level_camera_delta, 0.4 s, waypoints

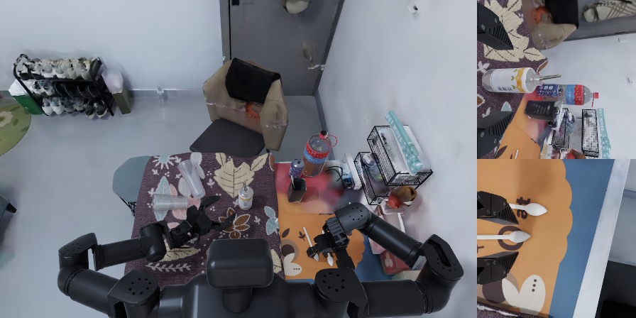R 338 1200 329, -1 100 0, -97 -1 -25, 45. L -35 1099 500, 71 26 65, 68 0 -74, 95. Camera 1245, 1 83 55, 100 -1 0

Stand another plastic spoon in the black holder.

R501503499500500500488 L500500501500500500501
